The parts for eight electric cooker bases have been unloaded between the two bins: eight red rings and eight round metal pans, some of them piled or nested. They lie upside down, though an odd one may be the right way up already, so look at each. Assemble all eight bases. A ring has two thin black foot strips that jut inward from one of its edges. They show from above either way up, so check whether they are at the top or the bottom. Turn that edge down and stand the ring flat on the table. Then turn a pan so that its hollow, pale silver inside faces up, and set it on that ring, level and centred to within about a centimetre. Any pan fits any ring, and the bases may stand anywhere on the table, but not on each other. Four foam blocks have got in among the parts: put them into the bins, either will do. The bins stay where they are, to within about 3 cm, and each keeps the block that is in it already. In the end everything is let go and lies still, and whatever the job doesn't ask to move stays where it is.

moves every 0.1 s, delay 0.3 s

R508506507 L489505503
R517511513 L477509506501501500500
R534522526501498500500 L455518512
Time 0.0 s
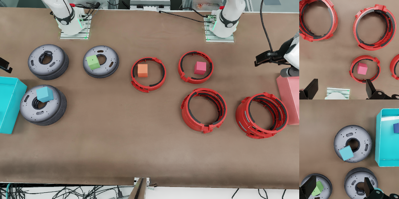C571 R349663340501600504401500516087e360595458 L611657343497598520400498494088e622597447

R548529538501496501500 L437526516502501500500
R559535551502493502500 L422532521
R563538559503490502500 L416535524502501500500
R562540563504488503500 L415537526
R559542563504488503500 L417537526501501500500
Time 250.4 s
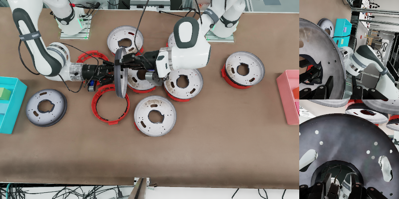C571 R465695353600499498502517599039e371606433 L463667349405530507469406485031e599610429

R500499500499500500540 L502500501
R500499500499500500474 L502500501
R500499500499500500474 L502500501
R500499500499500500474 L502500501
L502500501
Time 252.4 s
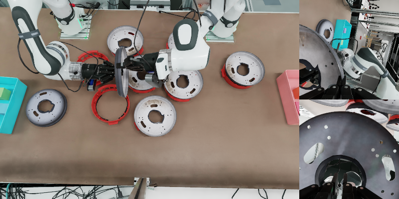C571 R464694353600499498503518598013e370605434 L464668347405530507469406484004e599611428

R407506496506500521500 L510510517465508483497
R405507493508501529500 L501513516459510478497
R406509490509502534500 L494515516457513477497
R409512488509503536500 L490519514457516475497
R411514485509504536500 L488523512457518475497
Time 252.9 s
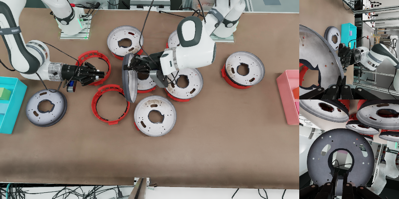C571 R438698351599514498500517598013e364602438 L470672348409542504459409507004e600608431

R411519481508504535500 L487527509458520474497
R410523478508505535500 L484530508460522473497
R409528476508505535500 L480534507464524472497
R408530475508506535500 L476537505466525472497
R409533474507506537500 L471538502469527472497
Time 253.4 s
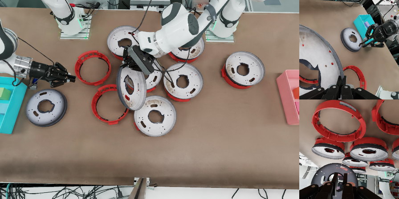C571 R402703348583556498497508600013e360598449 L465681354428569493442444559004e594608436

R409537473507507538500 L468540501471529471497
R414544471506508539500 L468541500474531469497
R418549470506508540500 L468541499476532468497
R428557471505508538500 L468542498478534467497
R437562472505507536500 L468543496480536466497
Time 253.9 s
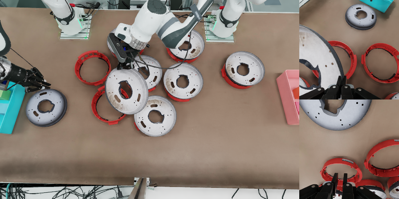C571 R366712342548588498502502600013e358598449 L459696360454587482457496590004e583613437

R457560477504505525500 L467549495484534468497
R472555481503503516500 L466554495486531470497
R483538485502502509500 L471550493490522479497
R488523488501502506500 L476544491492514488497
R491511489501502505500 L483525490494508494497
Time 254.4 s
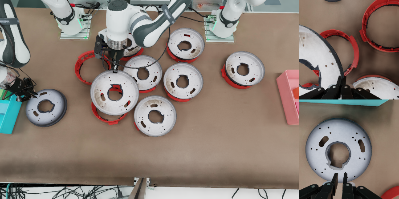C571 R343730337508600499509500600013e360602440 L451714364484596475501525597004e567629436

R493505490501502504500 L491507489495506496497
R494504491501502504500 L495493490495505497497
R494505493501501504500 L497488492495504498497
R496507494502501503500 L498489494496504498497
R497507496 L499492496496504497497
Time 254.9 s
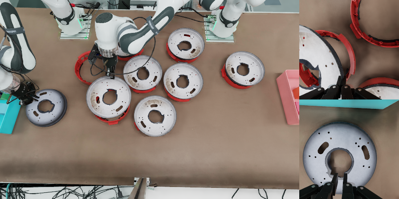C571 R341736335504600499510500600013e361605434 L445730363493596473517528595004e557648434

R498506497 L499495498497503497497
R499503499 L498497499498502498497
L498500500
R500498502 L498503499
R501497502 L500504498
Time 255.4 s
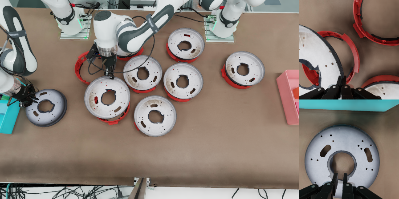C571 R339738333501600500511500599013e361606432 L445727362494595471520530593004e556648435

R501497502 L500503498
R501498502
R501498502
R501498502
R501498502
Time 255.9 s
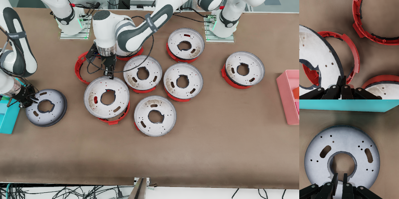C571 R339738333501600501511499599013e361607431 L444728362494595470521531593004e556649435

R501498502
R501498502
R501498502
R501510501 L503511499500506500497
R502521501 L505521499500512499497
R502543500 L506539499500513499497
R502562497499499500500 L507553501501512498497
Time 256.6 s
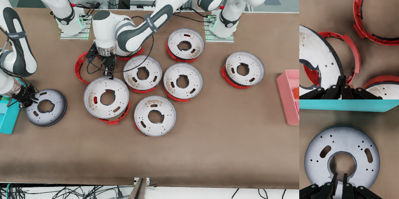C571 R339738333501600501511499599013e361607431 L444727361494595470521531593004e556650435

R503568494 L506553503501507499497
R503567492 L503548504501504500497
R503556491 L500536504
R502544490498499497500 L498525504
R501528489498499497500 L500514503
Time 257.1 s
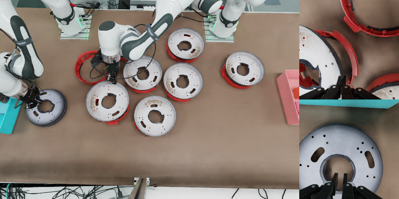C571 R339750335499600502511498599013e362610426 L446741360493595471533530589004e556652433

R500517489497499496500 L501506503500500500497
R500511489497499496500 L501502502
R501509490497499496500 L501500502
R501509491498500496500 L501500502
R502509492498500497500 L501500502
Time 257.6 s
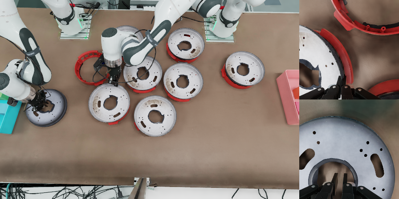C571 R340761335498600503511497599013e363616419 L447750361493596471535529589004e555656432

R501509493498499497540 L501500502
R500508495499499499540 L501500502
R500506497500500499540 L501500503500500501522
R500503498500500500540 L501500502500500501522
R501500499500500500540 L502500502500499501522
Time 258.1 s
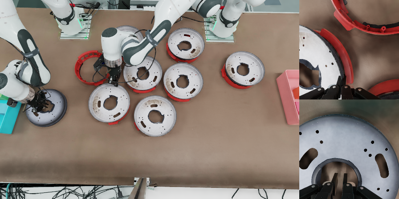C571 R340762333501600501510499599020e362617419 L447750361493596471535529589004e555656432

R500500500500500500540 L500500500500500500511
R500500500500500500540 L500500500
R500500500500500500540
R500500500500500500540
R500489500500500500540 L501490504
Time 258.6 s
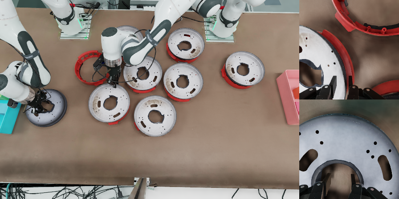C571 R340764332501600501510499599039e362617418 L446749360492595470535530589025e555655432

R500477500500500500540 L501480507
R507455501500498497540 L506460510501498502500
R514435504500496495540 L513444514502495504500
R533417511499490487540 L524429512505487511513
R549407516498484481540 L534420510507480518513
R564408522496480475540 L543418506512473525513
R569413527495478472540 L551421505517470529500
R572422530493478472540 L555424503520468530500
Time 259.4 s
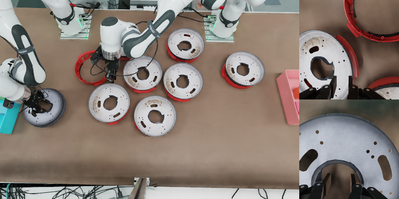C571 R344752330508600500504500600039e361613423 L445732362486594470526533591030e560643434

R573429531492478473540 L556426502522468530500
R574434531491479475540 L554427500523468529500
R576436531490481476540 L551426498524469529500
R577436531489482476540 L549426495526470528500
R577437532488483476540 L547425492528471527500
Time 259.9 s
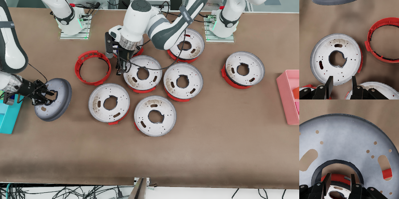C571 R371724333543590498478512597039e359603438 L459700359460589479481515597038e581615436

R577437532487484477540 L545424489530473527500
R577439532486485477540 L543424488531475526500
R578440532484486477540 L539424488534478526500
R579441533483487476540 L536425487536479526500
R579442533482488475540 L530428487539480525500
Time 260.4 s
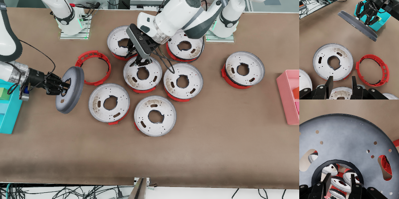C571 R402703337570571498464537586039e361599446 L476670355436576487447469579038e600602445

R578443534481488475540 L525430486540481525500
R578444533479489473540 L517433485542483525500
R578444533477490472540 L511436484543485525500
R573448532476492471540 L501443485541489522500
R569451531476494472540 L494449485538491521500
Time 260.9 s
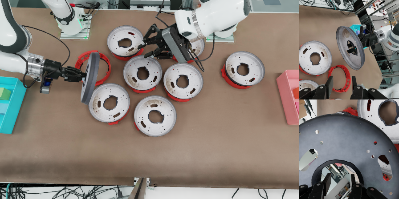C571 R433684342590543497470569566039e364597451 L490645351418557498447424538038e609597451

R555461526481495477540 L480463486527494516500
R543470522486496483540 L470477487519497512500
R525481515492497489540 L473486489511499509500
R512487511497498494540 L478488489506500508500
R504491509500498497540 L485487488503500507500
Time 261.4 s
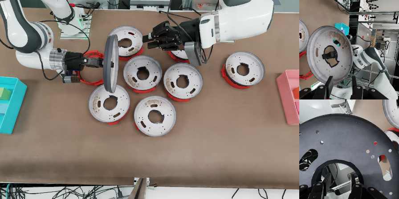C571 R460667349600508496494592539039e367597452 L492630349408538506462408492038e611597449

R502491509501498498540 L490486488502500506500
R502491509501498498540 L491485489502500506500
R502491509501498498540 L491486490502500505500
R502492508501498498540 L492489491502500504500
R501494507501499499540 L495494493501500503500
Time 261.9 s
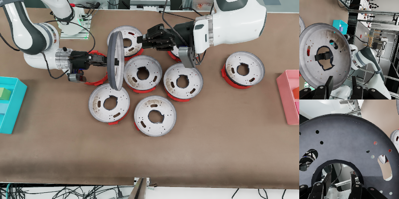C571 R464665350600502497499594534039e368597451 L488630348407535508464408486038e610599446

R500496505501500500540 L497497496
R499497504501500500540
R498498503501500500540
R498498503501500500540 L502499502
R498498503501501500540 L502500502
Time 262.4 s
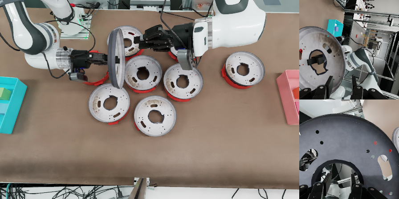C571 R465663352600500498500594534039e368597451 L486627346405531508468406484038e609600443

R499499503501500501540 L502500502
R499499502501500501540 L502500502
R500500501501500501540 L502500502
R500501500500500501540 L502500502
R500503499500500501540 L502500502
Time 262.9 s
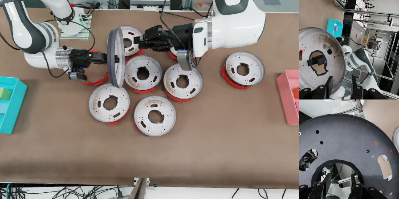C571 R465662353600500498501594534039e368597452 L486627345405530508469406484038e609600443

R500503499500500501540 L502500502
R500503499500500501540 L502500502
R500502499500500501540 L502501502
R501502499500500501540 L502501502
R501502499500500500540 L502502502
R501501500500500500540 L501503502
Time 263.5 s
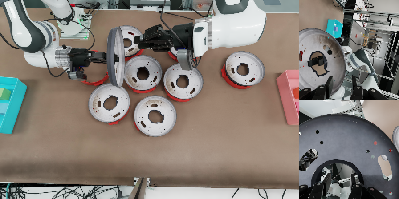C571 R464662353600500498501594535039e368597452 L486626345405530508469406485038e609600443

R501501500500500500540 L501502501
R500501499500500500540
R500501499500500500540
R500501499500500500540
R500501499500500500540
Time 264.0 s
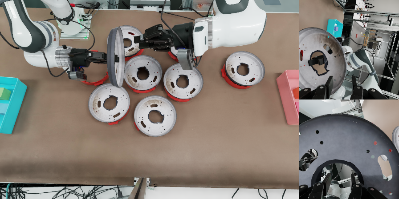C571 R465662353600501498500594535039e368597452 L486627346405531508468406485038e609600443

R500501500500500500540 L489504501
R500500500500500500540 L479508501
R500500500500500500540 L460513503
R500500500500500500540 L445519502
R500500500500500500540 L442519499
R500500500500500500540 L445516495
R500500500500500500540 L455510489
R500500500500500500540 L463507486
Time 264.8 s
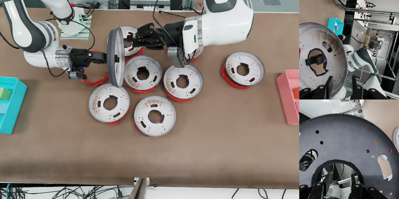C571 R464663353600501498500594535039e368597452 L478630350405531508468407485038e607600443

R500500500500500500540 L474503485
R500500500500500500540 L482500486
R500500500500500500540 L488499487
R500500500500500500540 L490498488
R500500500500500500540 L491499489
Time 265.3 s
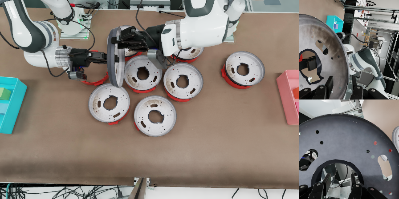C571 R464663353600501498500594535039e368597452 L466635351405531509468406484038e601604438

R500500500500500500540 L491500489
R500500500500500500540 L492500490500500500462
R500500500500500500540 L493499492501500500462
R500500500500500500540 L496498495501500500463
R500500500500500500540 L498497498501500500476
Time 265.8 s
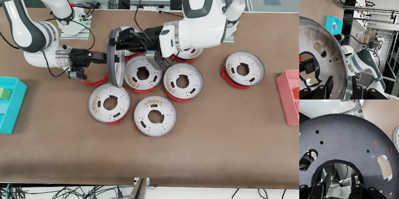C571 R464663353600501498500594535039e368597452 L464635350405530508469406485038e601605437

R500500500500500500540 L501498500500500500491
R501499500500499500540 L502499501
R501499500500499500474 L502499502
R501499500500499500474 L502499502
R501499500500499500474 L502499502
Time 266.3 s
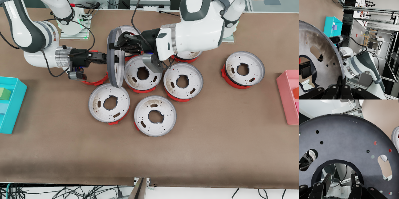C571 R464663353600501497500594535039e368597452 L462635348405530509469406485004e599607434

L502499502
L502499502
R501500500500499500483 L502499502
R500503501 L502499502
R500505501 L502499502
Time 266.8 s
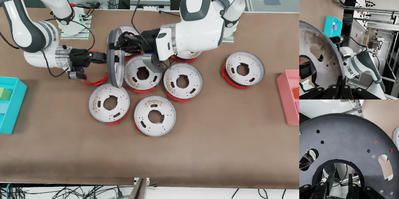C571 R464662353600501498500594535023e368597452 L462635348405530509469406485004e599607434

R500500500 L500500500
hold
hold
hold
hold
hold
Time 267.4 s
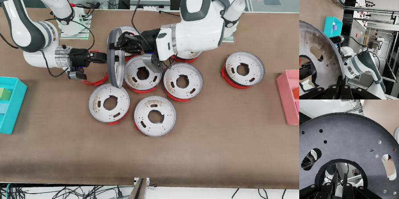C571 R465661352600500498501594535014e368597452 L463635348405530509469406485004e599607434

hold
hold
hold
R489500500 L512500500
R479500500 L524500500
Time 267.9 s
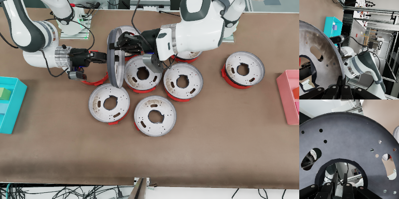C571 R465661352600501498500594535014e368597452 L463635348405530509469406485004e599607434

R460496500 L535507505491503498497
R444492501 L542512513483506496497
R429479503500502498540 L533520525470511493497
R421468507500502498540 L523527533462515490497
R420456510500502499540 L509532538456518488497
R422449512499502500540 L500535537453520488497
